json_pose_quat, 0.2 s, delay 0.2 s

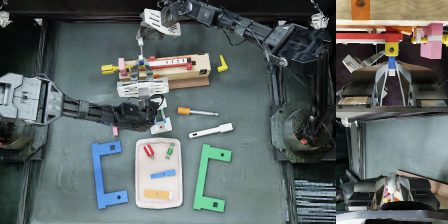R 296 62 125, -1 71 -70, 10 -70 -71, 14. L 201 57 139, 94 10 -32, -11 99 -1, 10. Camera -180 -17 993, 25 -1 -97, 1 -100 1
{"right": {"position": [0.296, 0.062, 0.125], "rotation": [0.385, -0.921, -0.047, -0.016], "gripper": 0.014}, "left": {"position": [0.201, 0.057, 0.139], "rotation": [0.583, -0.050, 0.810, 0.029], "gripper": 0.010}}

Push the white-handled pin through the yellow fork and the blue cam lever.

{"right": {"position": [0.296, 0.066, 0.116], "rotation": [0.381, -0.924, -0.043, -0.012], "gripper": 0.000}, "left": {"position": [0.201, 0.057, 0.140], "rotation": [0.583, -0.050, 0.811, 0.028], "gripper": 0.000}}
